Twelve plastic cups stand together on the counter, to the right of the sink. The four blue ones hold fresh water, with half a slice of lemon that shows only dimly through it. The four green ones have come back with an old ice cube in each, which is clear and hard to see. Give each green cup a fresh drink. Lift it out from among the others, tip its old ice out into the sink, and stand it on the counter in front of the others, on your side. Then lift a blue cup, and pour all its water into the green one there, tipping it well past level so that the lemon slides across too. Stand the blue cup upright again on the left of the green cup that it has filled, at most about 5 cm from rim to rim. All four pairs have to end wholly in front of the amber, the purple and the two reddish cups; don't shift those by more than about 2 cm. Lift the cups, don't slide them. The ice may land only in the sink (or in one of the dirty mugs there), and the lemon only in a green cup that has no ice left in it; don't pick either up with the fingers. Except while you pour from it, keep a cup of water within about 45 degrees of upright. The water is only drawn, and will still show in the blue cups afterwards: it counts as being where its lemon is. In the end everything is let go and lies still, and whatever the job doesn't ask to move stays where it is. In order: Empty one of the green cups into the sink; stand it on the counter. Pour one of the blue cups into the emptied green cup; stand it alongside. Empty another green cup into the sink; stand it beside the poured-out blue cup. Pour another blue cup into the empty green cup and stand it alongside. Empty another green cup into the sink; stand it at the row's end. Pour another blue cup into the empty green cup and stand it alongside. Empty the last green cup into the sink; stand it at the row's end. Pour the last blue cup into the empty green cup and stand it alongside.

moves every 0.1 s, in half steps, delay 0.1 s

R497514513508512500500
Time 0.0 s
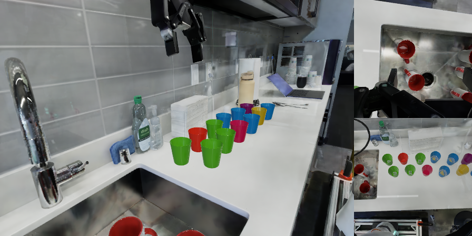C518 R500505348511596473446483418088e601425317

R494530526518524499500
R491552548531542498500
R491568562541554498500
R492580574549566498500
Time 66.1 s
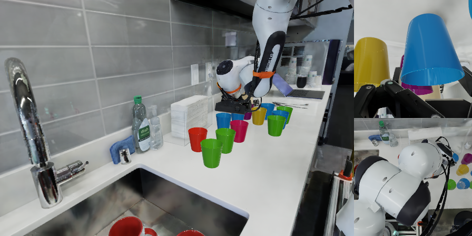C518 R573576503538571560416499554078e576453385

R506360490
R509344479493500498490
R519358462485496500490
R530376447478490502490
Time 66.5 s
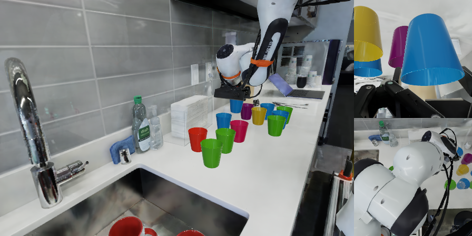C518 R572558508536571561415497553078e579447380

R541410432466484504490
R547436424457478511490
R548462420452470514490
R547478418449462517490
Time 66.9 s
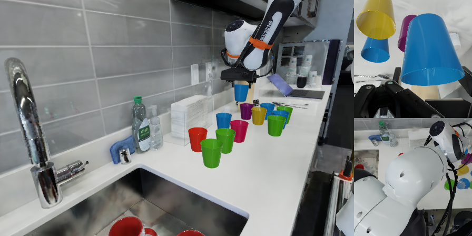C518 R576546505531578554413500549078e584439372

R549492415452454514490
R550500411453446512490
R553504406458436504490
R552504404465428501490
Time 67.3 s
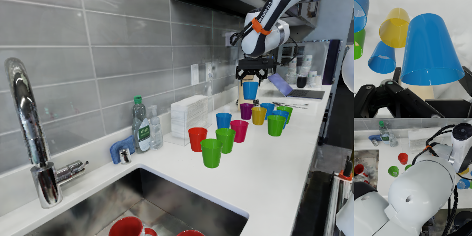C518 R585544497512592538404501528078e593436367

R552504404478418493490
R552506402487410489490
R552508402493406487490
R552506404499404488490
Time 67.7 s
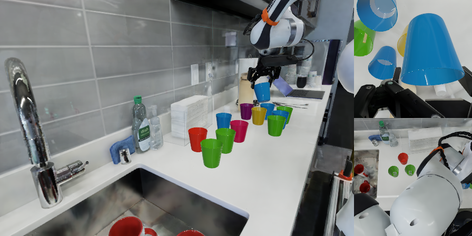C518 R594546489501595530401505487078e598434363

R554504410503404487490
R554504412505402486490
R554504412505400486490
R555504414505400486490
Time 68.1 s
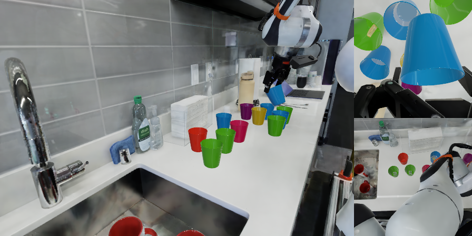C518 R604548480492595529418511443078e600431358

R551504415505402488490
R544502414503406489490
R534498423502420491490
R524496430500430494490
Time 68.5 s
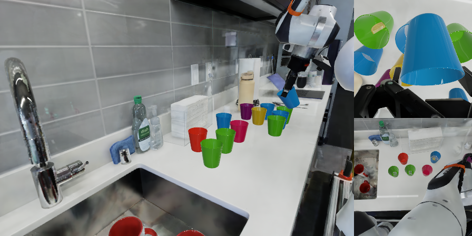C518 R614550472486595527454518413078e602430355

R505492445500454498490
R492490459498472500490
R483488467499484502490
R480488470499490502490
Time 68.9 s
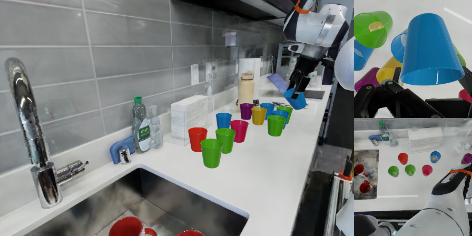C518 R618551468483595525474520405078e603430353

R482488469497494505490
R484488469497496505490
R487488474
R493490481
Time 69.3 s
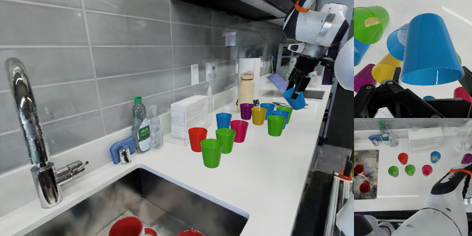C518 R616550466481595523478519404078e602429352

R497496488
R500500494
R502504500
R503504503
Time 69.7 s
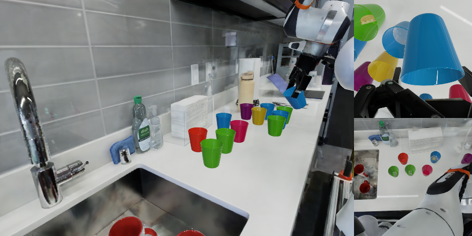C518 R615549463481595523478519404078e600428350

R503504505
R501502506
R500502506
R498502507
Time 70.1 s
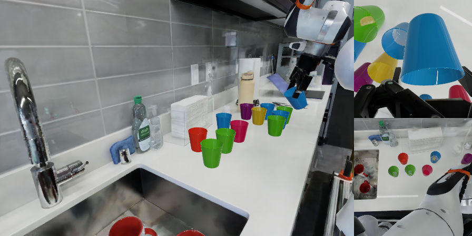C518 R616549463481595523478519404078e600428350

R498502507
R498502507
R498502507
R498506507501500489490
R498510507502500477490
R500516506503500462490
R499522502504502451490
R494526500507504447490
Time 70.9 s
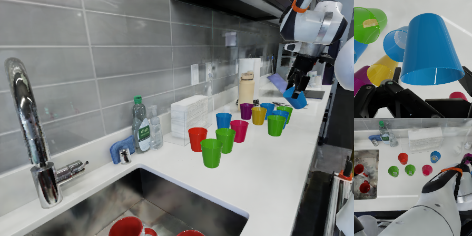C518 R616550464491597522482520404078e600428350

R491528498509504444490
R489528499511504446490
R486530501513504445490
R481532505515502445490
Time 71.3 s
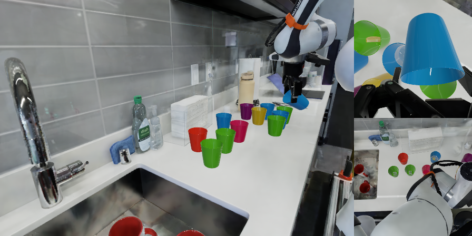C518 R616554463521595522489525404078e598429352

R479536505512502443490
R478536503511502439490
R478530510511502437490
R476520519513500437490
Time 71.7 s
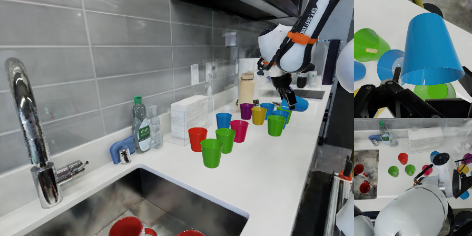C518 R614560461549583525499530405078e596430356

R475514523513500439490
R475508525514498441490
R475506525513498445490
R475504523514498449490
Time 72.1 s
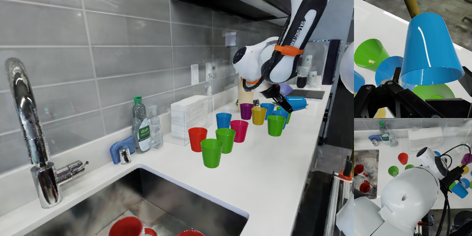C518 R612561460574562527509530405078e591434365

R477504522512496451490
R477504522513496453490
R477506522511496454490
R477508522512496458490
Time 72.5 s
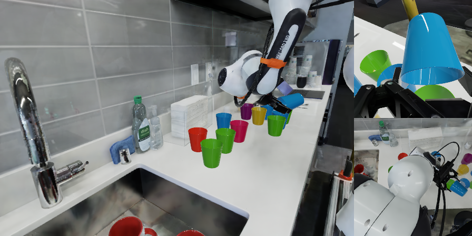C518 R611560460588539528517529406078e586441374

R477510522512496464490
R481510521510494473490
R485508522509494479490
R489506521510494489490
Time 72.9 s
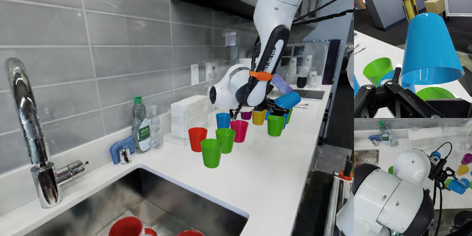C518 R609560461593522528523526406078e581447381

R491504521509494496490
R494504518508494508490
R496504517509494518490
R498506515507496535490
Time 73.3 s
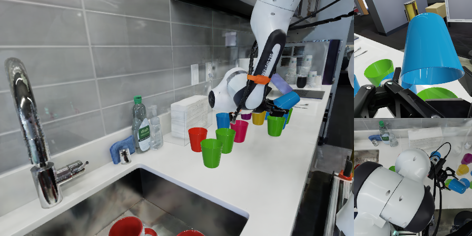C518 R609561461594519528523525406078e581449383

R503504512506496550490
R504498499515504560490
R500492485521508565490
R486488470536518561490
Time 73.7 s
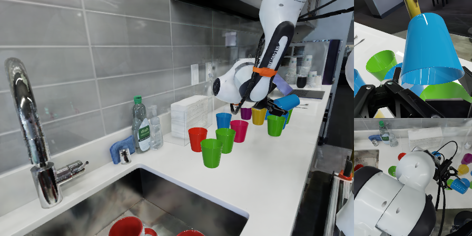C518 R610563465589537528515533407078e585445379

R473490459549528556490
R461492450562540550490
R453498446570548546490
R451498446575554543490
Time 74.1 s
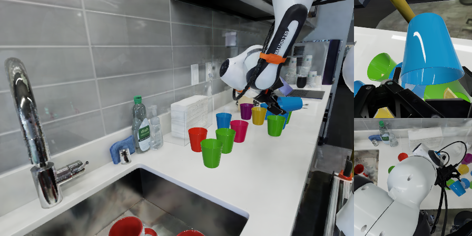C518 R608561462581553524489554417078e588438371

R454498448576556541490
R454496450576558541490
R454494450578558540490
R455494454578558540490
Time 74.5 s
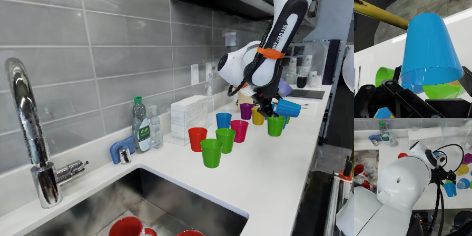C518 R603562456578559521456574449078e587435366

R457494453578558540490
R461498458578558540490
R465502459578558540490
R468506465578558538490
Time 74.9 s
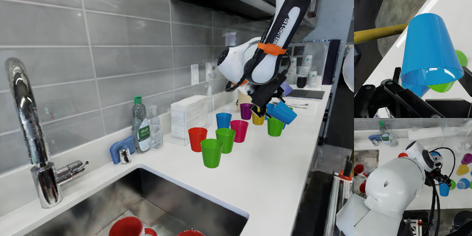C518 R598562451573565521434575497078e587433362

R471510466578560538490
R471512468576560541490
R474512471578560540490
R477512473576558539490
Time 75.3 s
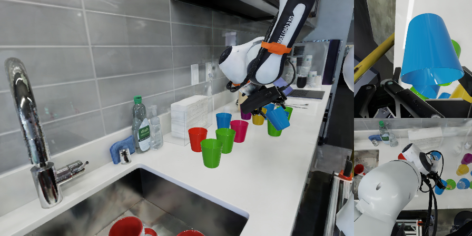C518 R595564448568569523429555545078e586431359

R478510477575556537490
R481518480568548532490
R482524484561542530490
R487534489547530523490
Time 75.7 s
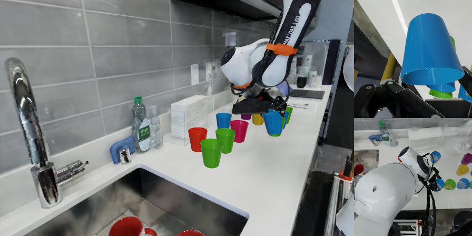C518 R593566446565571528442522579078e586431357

R488544493538520519490
R489552499524510513490
R489558499513504511490
R487552499506500509490
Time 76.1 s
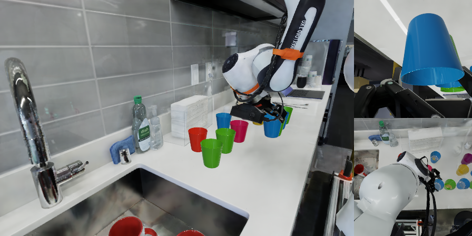C518 R593570445564570532452504588078e586432359

R484544504504498507490
R482530509506496507490
R480520509506494507490
R482516509506494507490
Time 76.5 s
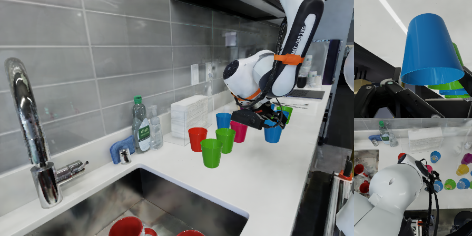C518 R594575444564570531453503588078e586434363

R481512507504494507490
R481512507504496507490
R481512507504496507490
R484510504503496505514
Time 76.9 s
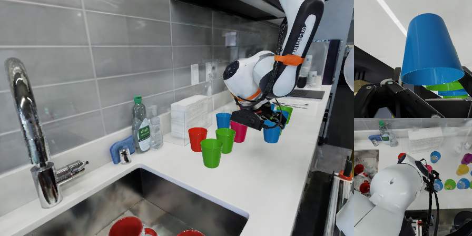C518 R593576445563570532453502588078e586434363

R490508502501498504510
R496506501500498502510
hold
hold
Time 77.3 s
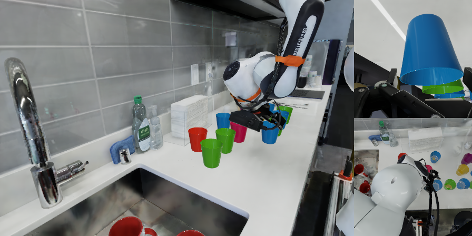C518 R592577445561571534451500587088e586434364

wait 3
R495482495
R490466494
R478444487500496500500
R467426477500490498500
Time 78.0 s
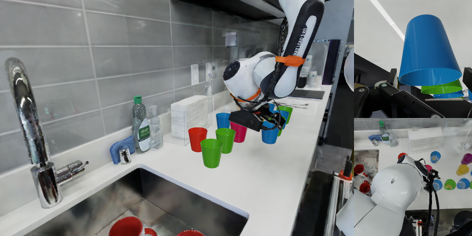C518 R591576445561571535451499587088e586434363

R445420462498476499500
R430420445497462497500
R412436428497442497500
R403450417499428494500
